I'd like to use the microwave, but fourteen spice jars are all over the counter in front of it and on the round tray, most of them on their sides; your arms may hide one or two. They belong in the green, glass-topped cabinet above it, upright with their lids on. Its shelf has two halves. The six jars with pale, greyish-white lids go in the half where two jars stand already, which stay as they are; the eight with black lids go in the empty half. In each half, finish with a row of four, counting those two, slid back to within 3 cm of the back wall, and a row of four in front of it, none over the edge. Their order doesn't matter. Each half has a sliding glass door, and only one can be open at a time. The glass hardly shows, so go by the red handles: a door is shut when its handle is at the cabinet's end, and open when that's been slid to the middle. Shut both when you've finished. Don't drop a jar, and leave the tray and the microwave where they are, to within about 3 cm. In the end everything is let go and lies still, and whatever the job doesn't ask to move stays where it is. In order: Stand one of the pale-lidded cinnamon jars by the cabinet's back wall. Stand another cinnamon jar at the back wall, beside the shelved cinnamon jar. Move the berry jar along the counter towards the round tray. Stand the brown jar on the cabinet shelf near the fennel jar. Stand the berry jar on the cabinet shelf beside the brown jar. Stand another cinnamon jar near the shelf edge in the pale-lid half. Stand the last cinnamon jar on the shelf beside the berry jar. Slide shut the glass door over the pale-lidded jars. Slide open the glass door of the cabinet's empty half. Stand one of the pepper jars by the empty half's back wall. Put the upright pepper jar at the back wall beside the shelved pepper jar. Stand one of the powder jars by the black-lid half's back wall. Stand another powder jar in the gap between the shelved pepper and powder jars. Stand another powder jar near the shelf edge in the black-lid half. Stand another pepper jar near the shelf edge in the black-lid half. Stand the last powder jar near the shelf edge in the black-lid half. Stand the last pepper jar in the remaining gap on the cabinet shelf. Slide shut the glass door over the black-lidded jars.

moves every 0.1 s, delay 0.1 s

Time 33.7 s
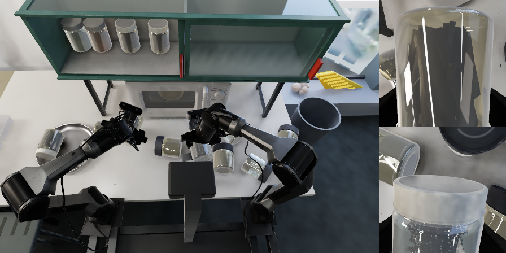C557 R508694351486599506597512523079 L443680364482583553586539468079

R445504471497491501490 L481455527511525523490
R465501483498495501490 L482454527511524524490
R482497492 L483454526510523525490
R494495498 L483455526510522526490
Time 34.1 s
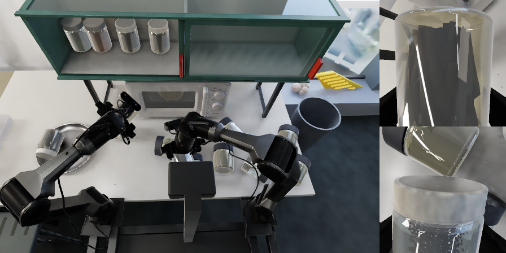C557 R495697344486599502594513531079 L437669372476573564561562451079

R497494499 L482455525509521527490
R497495498 L483456524508520528490
R497495498 L483456524507518529490
R498496498 L483457523506517529490
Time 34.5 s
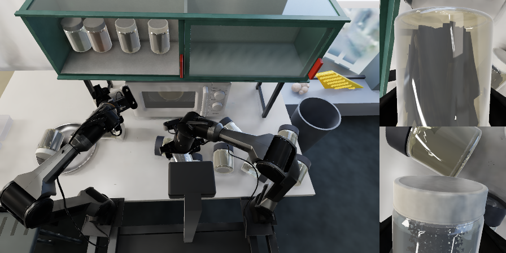C557 R495696344485599503594513530079 L430658379470562573526579444079

R499497498 L484459524505516530490
R500498499 L485462524503515531490
L485463524502514532490
L490472517502510522490
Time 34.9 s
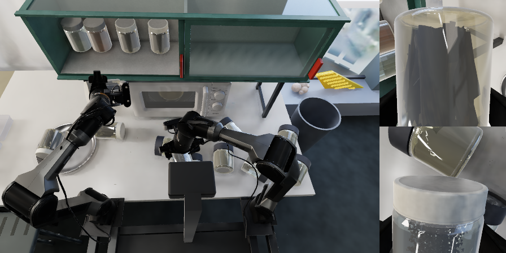C557 R495696343485599502594514530079 L425648386464551578488581442079

L496481510502506511490
L501487505503503503490
L502489504503501501490
L502490503503501500490
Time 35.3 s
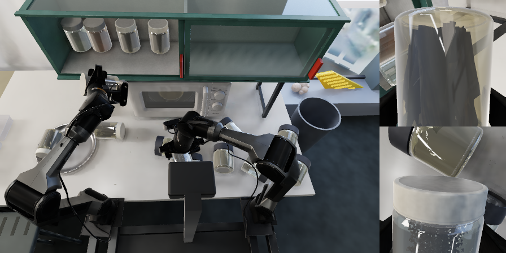C557 R495696343485599502594514530079 L423646388462548579478579442079

L502490503503501499490
L502492502
L502494502
L501497501
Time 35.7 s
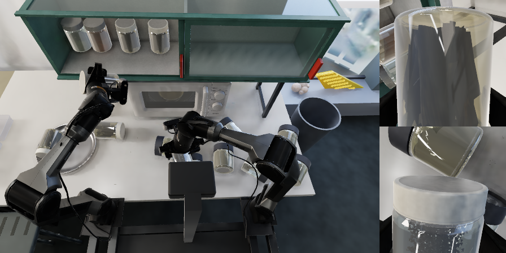C557 R495696343485599502594514530079 L424643388463546581478580444079

hold
hold
hold
R487505493500497499490 L494492506499503511490
R473510486500494498490 L488484513498507521490
